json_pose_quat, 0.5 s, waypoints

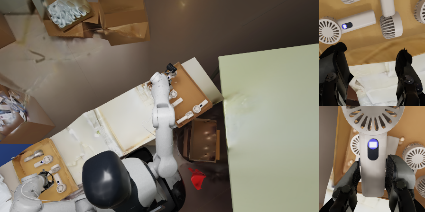R 505 -531 163, 22 -37 -90, -93 -36 -8, 35. L 264 507 162, 7 19 -98, 99 -10 5, 64. Camera 102 -268 1490, 19 -9 -98, -47 -88 -1
{"right": {"position": [0.505, -0.531, 0.163], "rotation": [0.089, 0.801, -0.557, 0.202], "gripper": 0.035}, "left": {"position": [0.264, 0.507, 0.162], "rotation": [0.047, -0.735, -0.670, -0.091], "gripper": 0.064}}

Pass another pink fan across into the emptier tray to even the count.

{"right": {"position": [0.456, -0.347, 0.174], "rotation": [-0.079, 0.889, -0.407, 0.192], "gripper": 0.000}, "left": {"position": [0.325, 0.348, 0.189], "rotation": [-0.118, -0.867, -0.481, -0.055], "gripper": 0.070}}
